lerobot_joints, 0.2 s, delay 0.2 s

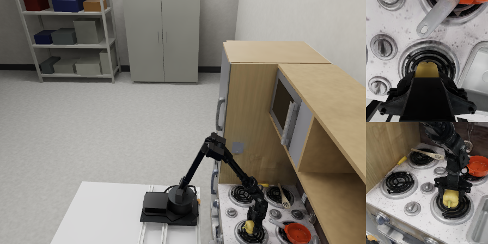R joints -11 20 30 3 40 -29, 290 -55 50, 0 1 -100, 27 -96 -1, 41. Camera 36 -755 970, -3 85 -53, 100 4 0
{"j1.pos": -11.2, "j2.pos": 19.6, "j3.pos": 29.5, "j4.pos": 3.4, "j5.pos": 40.2, "j6.pos": -29.2, "grip.pos": 80}

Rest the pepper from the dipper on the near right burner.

{"j1.pos": -11.2, "j2.pos": 19.6, "j3.pos": 29.5, "j4.pos": 3.4, "j5.pos": 40.2, "j6.pos": -29.2, "grip.pos": 100}
